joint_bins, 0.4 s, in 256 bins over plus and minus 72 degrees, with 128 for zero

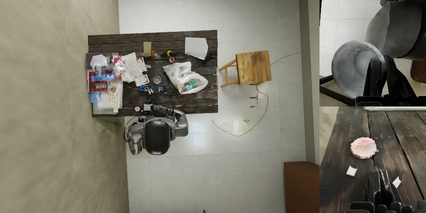R joints -26 -11 66 -9 15 29 15, 140 153 13, 6 87 -50, 100 -7 0, 0. L joints 56 17 19 -11 46 -46 -39, 12 163 -64, 38 -44 -82, -93 -18 -33, 7. Camera 147 -4 849, 0 0 -100, -1 -100 0

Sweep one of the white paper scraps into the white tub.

128 128 128 128 128 128 128 0 128 128 128 128 128 128 128 0
